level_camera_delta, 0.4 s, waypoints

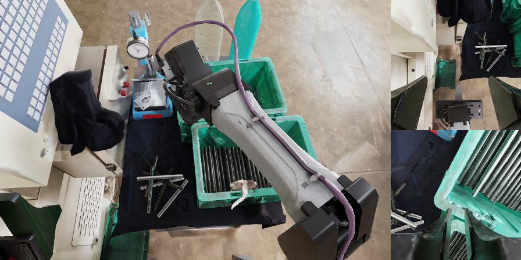R -14 528 306, -25 84 48, 82 -8 57, 18. L -246 337 35, -4 59 81, 100 0 4, 87. Camera 706, 0 90 44, 100 0 0

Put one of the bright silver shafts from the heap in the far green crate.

R460505413516435502499 L500500500
